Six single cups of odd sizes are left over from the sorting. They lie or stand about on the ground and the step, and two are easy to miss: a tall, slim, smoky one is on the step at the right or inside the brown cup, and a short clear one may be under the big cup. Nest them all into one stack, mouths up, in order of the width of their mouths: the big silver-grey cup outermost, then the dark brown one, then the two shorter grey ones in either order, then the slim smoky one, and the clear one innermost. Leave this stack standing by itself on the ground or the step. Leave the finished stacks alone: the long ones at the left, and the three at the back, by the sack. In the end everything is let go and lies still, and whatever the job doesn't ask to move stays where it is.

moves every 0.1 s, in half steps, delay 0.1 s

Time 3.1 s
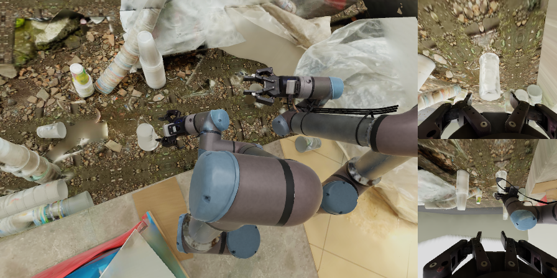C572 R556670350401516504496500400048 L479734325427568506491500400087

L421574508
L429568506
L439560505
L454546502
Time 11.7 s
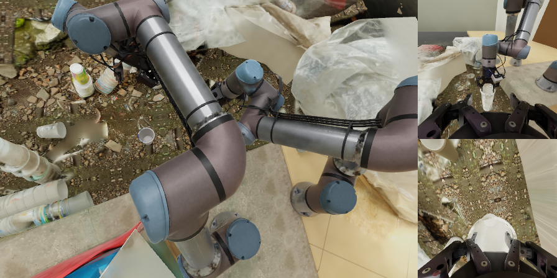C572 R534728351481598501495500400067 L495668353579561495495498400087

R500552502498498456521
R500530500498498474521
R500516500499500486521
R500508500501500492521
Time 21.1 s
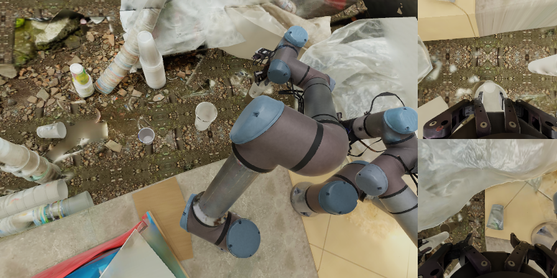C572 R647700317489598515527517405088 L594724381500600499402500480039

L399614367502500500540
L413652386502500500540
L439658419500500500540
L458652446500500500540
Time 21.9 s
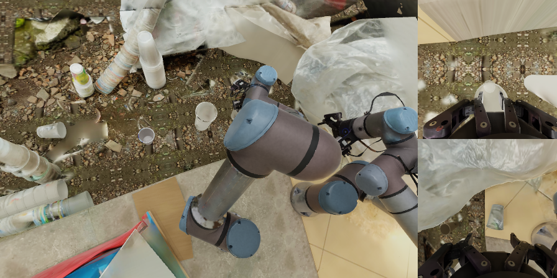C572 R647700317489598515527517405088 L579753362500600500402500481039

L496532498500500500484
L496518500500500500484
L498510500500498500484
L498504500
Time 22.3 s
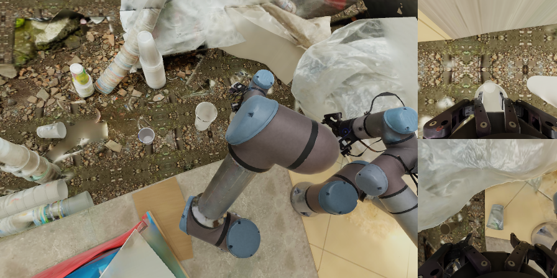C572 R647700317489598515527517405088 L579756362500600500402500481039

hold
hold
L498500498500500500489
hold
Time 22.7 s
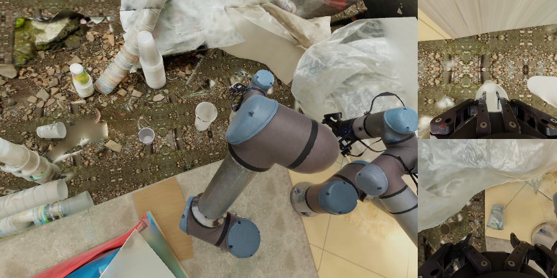C572 R647700317489598515527517405088 L579756362500600500402500480023

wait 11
L500488502
L500474502
L504436504
L507402511
L534392545
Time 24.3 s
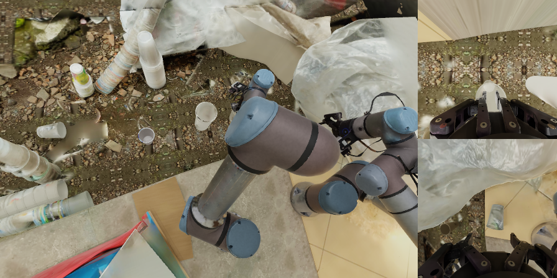C572 R647700317489598515527517405088 L579752362500600500402500481023

L561394581
L591422616
L611448640
L615478644498500500507
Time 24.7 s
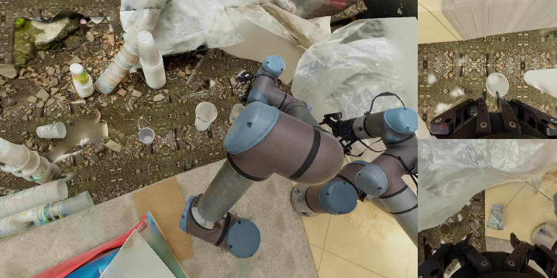C572 R647700317489598515527517405088 L588740374500600500402500480023

L613498642498500500507
L595508616498500500507
L575514590500500500507
L551512558
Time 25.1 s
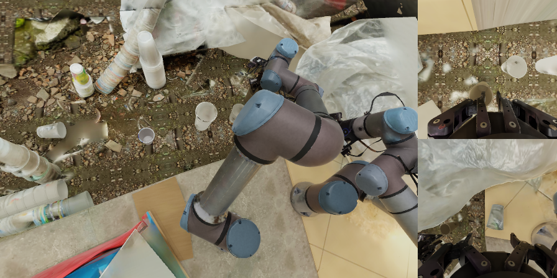C572 R647700317489598515527517405088 L599739388500600500402500480030

L531510535
L519508518
L509506509
L506504504
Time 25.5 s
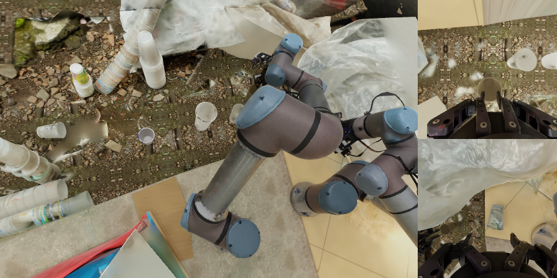C572 R647700317489598515527517405088 L602740392500600500402500480030

L504504502
hold
hold
hold
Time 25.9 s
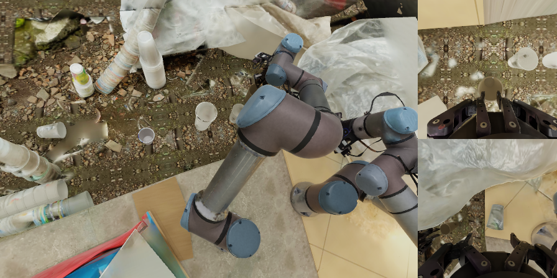C572 R647700317489598515527517405088 L603741393500600500402500480030

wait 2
L498518498
L498536498
L498564498
L498586496
L500590498
L500588498
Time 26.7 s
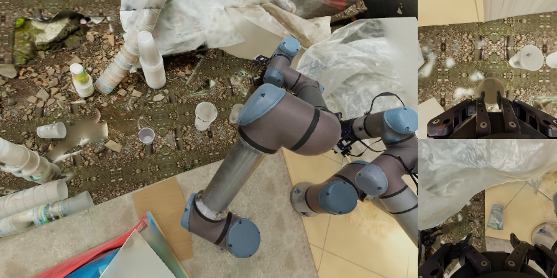C572 R647700317489598515527517405088 L603748392500600500402500480030

L500570498
L500556498
L498536498498500500540
L498524498498500500540
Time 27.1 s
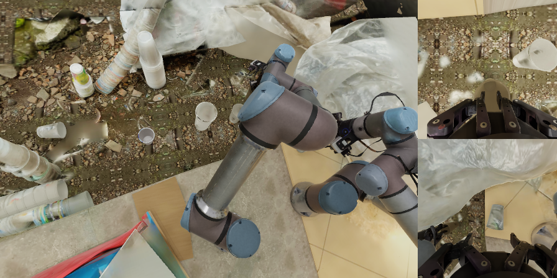C572 R647700317489598515527517405088 L603756392500600500402500480030

L498514498498500500540
L500508500500500498540
L500502500500500498540
L500502502500500498538
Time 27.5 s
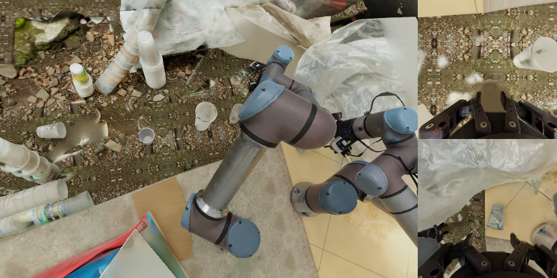C572 R647700317489598515527517405088 L603758392500600499402500480049

L498502500500500500538
L498502500500500500538
L498502500500500500538
L498486500500500500538
L498470500500500500538
L484426497500500500538
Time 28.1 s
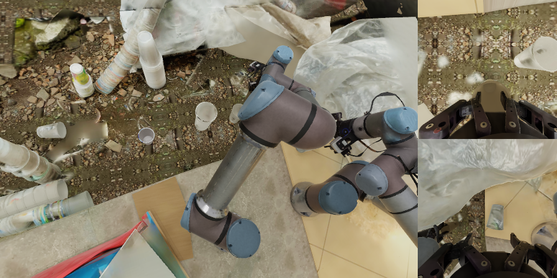C572 R647700317489598515527517405088 L603758392500600499402500480049

L470380494500500500538
L445348485502500500538
L422328473502500500538
L397328457500500500538
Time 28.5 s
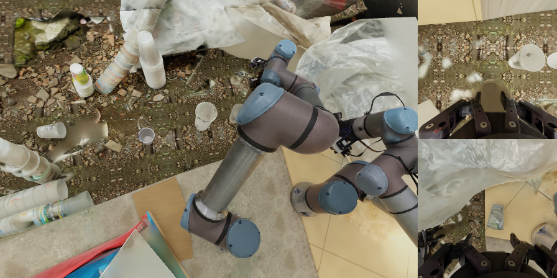C572 R647700317489598515527517405088 L598741391500600499402500480049

L380332446500500500538
L365344433500500500538
L354356424500500500538
L345372413500500500538
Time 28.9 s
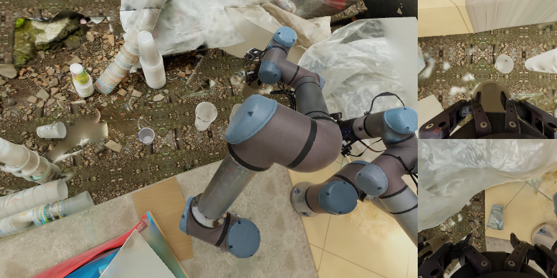C572 R647700317489598515527517405088 L585724385500600499402500480049

L337384404500500500538
L332402396500500500538
L329414389500500500538
L325432383500500500538
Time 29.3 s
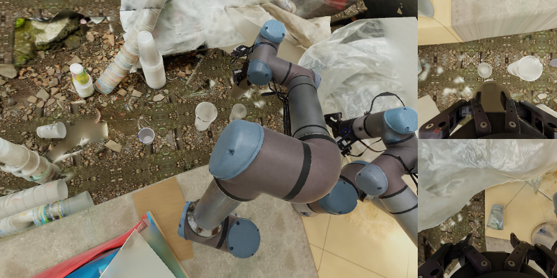C572 R647700317489598515527517405088 L563710372500600499402500480049

L323446379500500500538
L337464384502500500538
L350478391502500500538
L381488412502500500538
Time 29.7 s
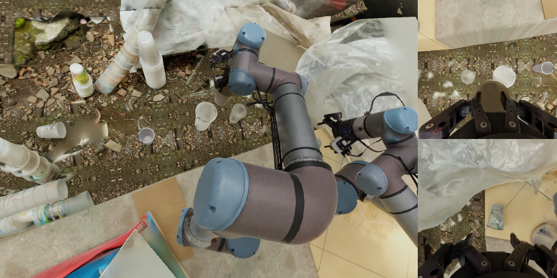C572 R647700317489598515527517405088 L545705360500600499402500480049

L409494432500500500538
L440498455500500500538
L464498473500500500538
L479498484500500500538
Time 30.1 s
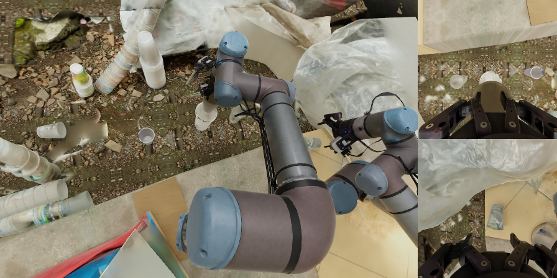C572 R647700317489598515527517405088 L535704352500600499402500481049

L491498491500500500538
L494498496500500500538
L496498496500500500538
L498498498500500500538
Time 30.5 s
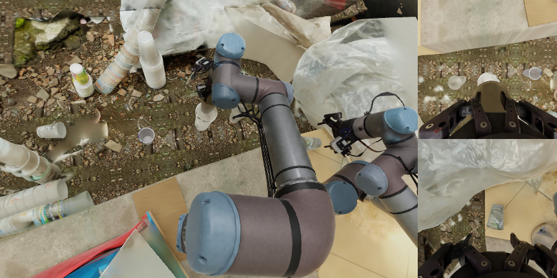C572 R647700317489598515527517405088 L534704351500600499402500481049

L498498498500500500538
L498498498500500500538
L498498498502500500538
L498498498502500500538
L502520496502500500538
L508544497500500498538
L508580497500500498538
L508612497500500498538
L506636499500500500538
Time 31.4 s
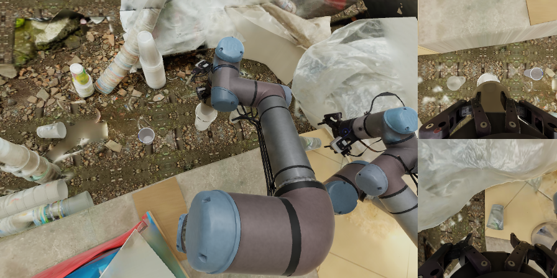C572 R647700317489598515527517405088 L534710351500600500402500481049

L504648498500500500538
L502648498500500500538
L500644498500500500538
L500630498500500500538
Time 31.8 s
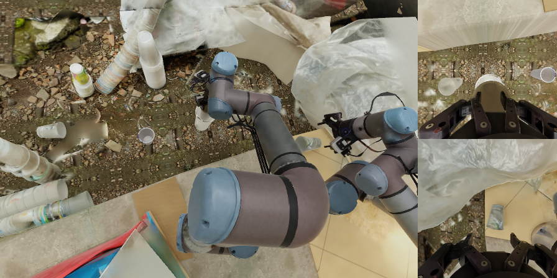C572 R647700317489598515527517405088 L535727351500600500402500481049

L500618498500500500538
L500598498500500500538
L500584498500500500538
L500564498500500500538
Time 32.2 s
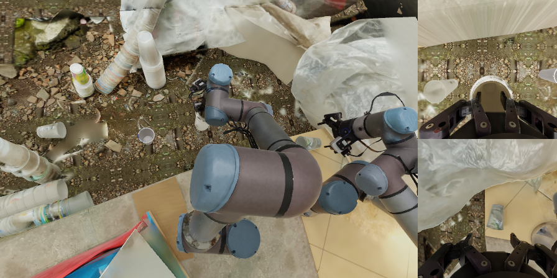C572 R647700317489598515527517405088 L535741351500600500402500481049

L500548498500500500538
L500530498500500500482
L500518498500500500482
L500510498500500500482
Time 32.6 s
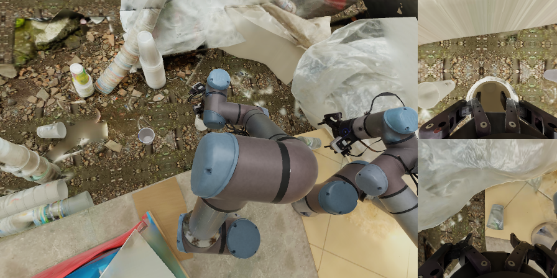C572 R647700317489598515527517405088 L535746351500600500402500481049

L500504498
hold
hold
L500502500500500500490
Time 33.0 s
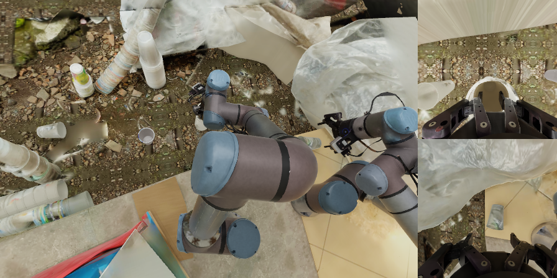C572 R647700317489598515527517405088 L535746351500600500402500481031

hold
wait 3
R506508502494504496500 L500480500
R512516503489506491500 L500460500
R523536508475512482500 L500412500
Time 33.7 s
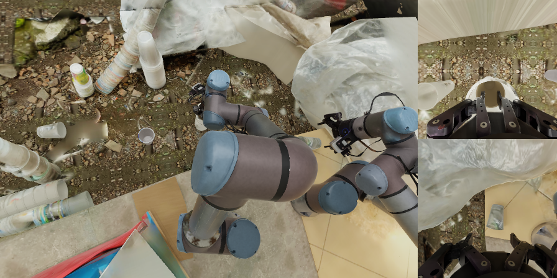C572 R647701317490599513526516405088 L535746350500600499402500481031

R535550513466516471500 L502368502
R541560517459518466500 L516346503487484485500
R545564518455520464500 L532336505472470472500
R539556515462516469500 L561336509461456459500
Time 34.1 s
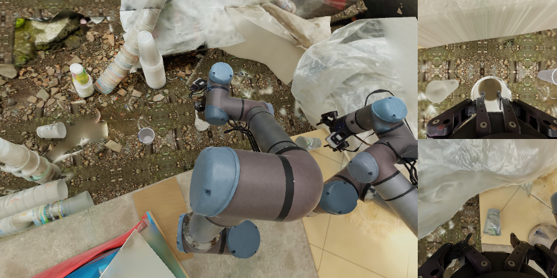C572 R652708319504600497520496402088 L536730351505600495403504476031

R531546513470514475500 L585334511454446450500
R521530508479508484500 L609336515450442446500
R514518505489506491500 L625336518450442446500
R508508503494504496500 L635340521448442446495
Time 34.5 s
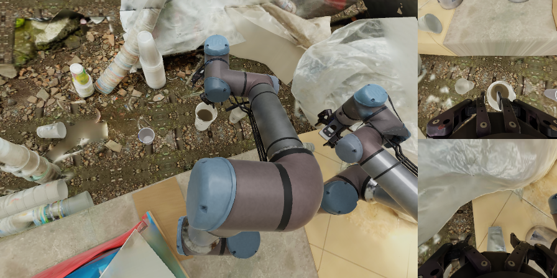C572 R655712320511598487515485402088 L549711352529593479414517453031

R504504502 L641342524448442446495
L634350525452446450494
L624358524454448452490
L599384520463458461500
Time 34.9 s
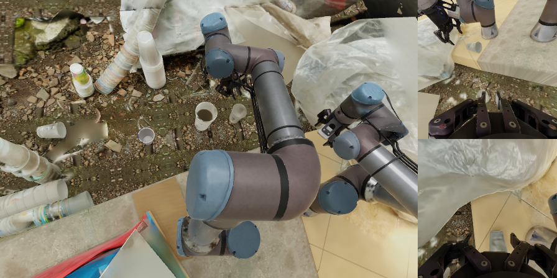C572 R655713320512598486515484402088 L563695354551581472429521433026

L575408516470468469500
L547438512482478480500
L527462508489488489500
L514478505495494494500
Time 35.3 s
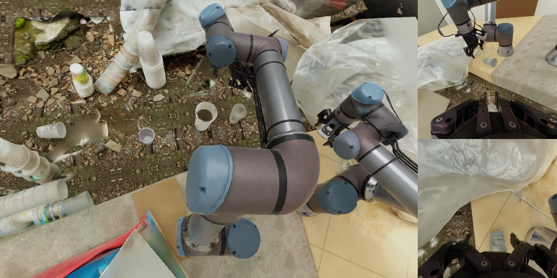C572 R655713320512598486514484402088 L572685356564571470441521422021

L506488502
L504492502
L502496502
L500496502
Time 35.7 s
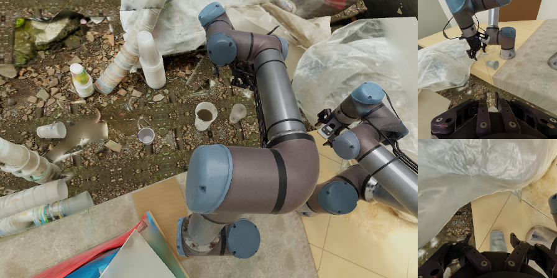C572 R655713320512598486514484402088 L572684356565570470442520421021

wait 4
R491504489495498508500
R482510480491498517500
R465528463479496540500
R454546448471496560500
R452570444473496554500
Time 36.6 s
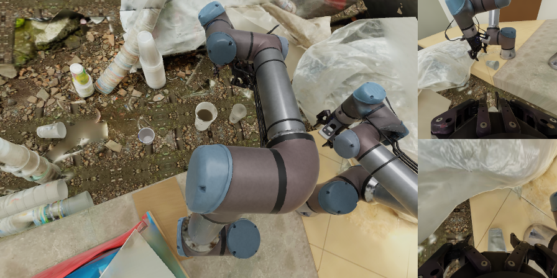C572 R652714318502598481517481403088 L572683357565570470442521421021

R456588446480498543500
R464596453488498527500
R471598459493498515500
R479588466497500508500
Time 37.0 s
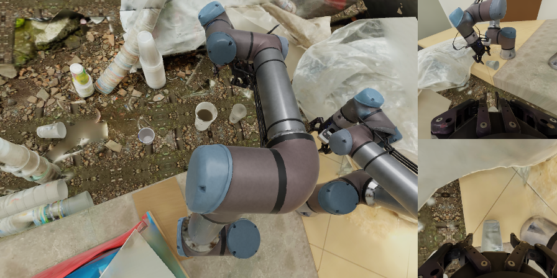C572 R647726311486595473522476405088 L572683357565570470442521421021

R484578471
R488560477
R491546483
R495530488500500500460
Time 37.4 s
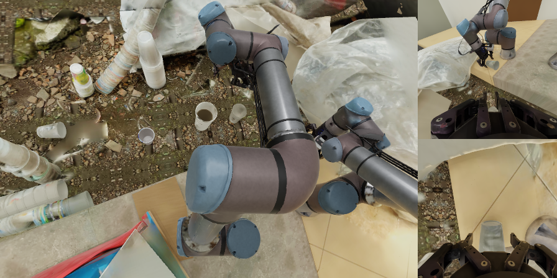C572 R645733309484595473522476405088 L572683357565570470442521421021

R497518492498500500460
R498510496498500500460
R498506496
R498504498500500500460
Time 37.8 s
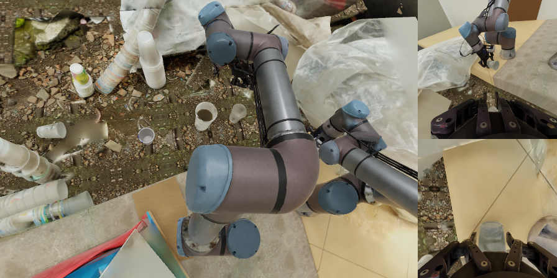C572 R645735308485595472522476405063 L572683357565570470442521421021

R498502498500500500460
R500502498500500500460
R500502498500500500460
hold
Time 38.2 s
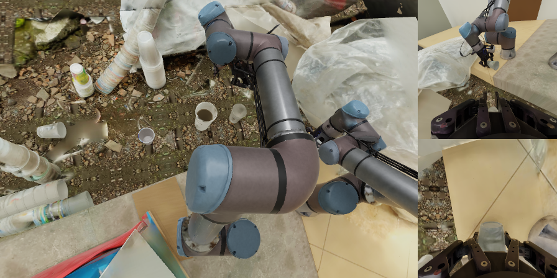C572 R645735308484595473522476405063 L572684357565570470442521421021

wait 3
R500484498
R500466498
R471444516497514518490
R441424537495530536490
R400420564494540548490
R370422586494546554490
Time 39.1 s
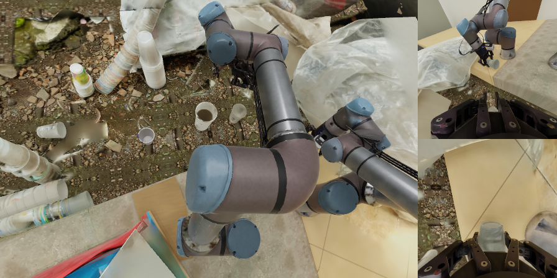C572 R639728311471592473515477404063 L572684357565570470442521421021

R349428602496546554490
R338432611496544552490
R332434617496542550490
R330436618494540548490
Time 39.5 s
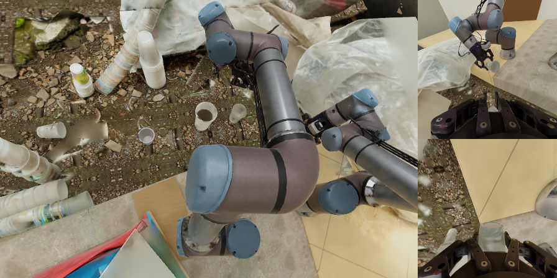C572 R623720323450584478503477403063 L572684357565570470442521421021

R330434618494540548490
R330434618494538548490
R342434611494538546490
R357434605494536546490
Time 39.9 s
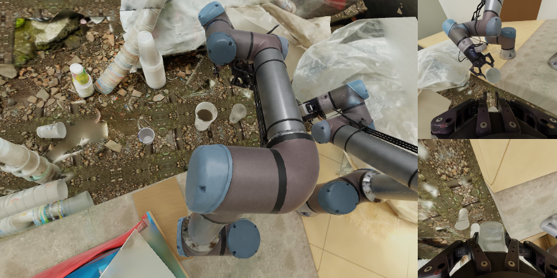C572 R600712339430570488490474404063 L572684357565570470442521421021

R387444583495528536490
R414454563496522528490
R445470540497512518490
R466482523499508510490
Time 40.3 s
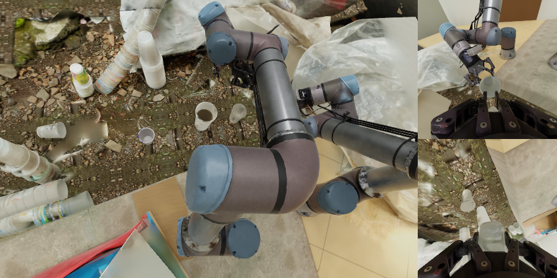C572 R589706347421561495484471405063 L572684357565570470442521421021

R481490512500504506490
R492494505
R496498502
hold
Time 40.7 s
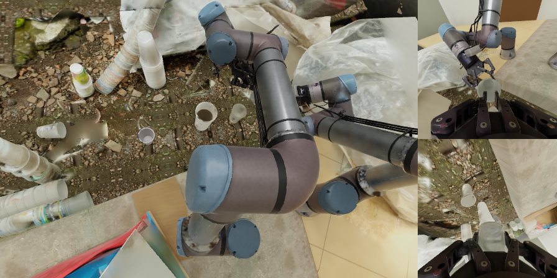C572 R587705349420560496483471406063 L572684357565570470442521421021

hold
hold
L514512497
L527522494498502500500
L543540488
